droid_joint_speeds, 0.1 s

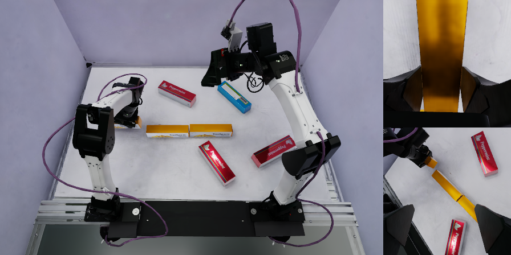R joints 20 102 119 -54 -34 5, 378 -63 364, 43 75 -50, 66 -64 -40, 91. L joints -10 114 82 -56 -26 -98, 383 292 59, 9 46 -88, 100 -3 9, 42. Camera -160 6 960, 49 1 -87, 0 -100 -1

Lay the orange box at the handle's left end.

[0.00, 0.00, 0.00, 0.00, 0.00, 0.00, 0.00, -0.08, 0.04, -0.03, 0.07, -0.01, -0.08, 0.61]
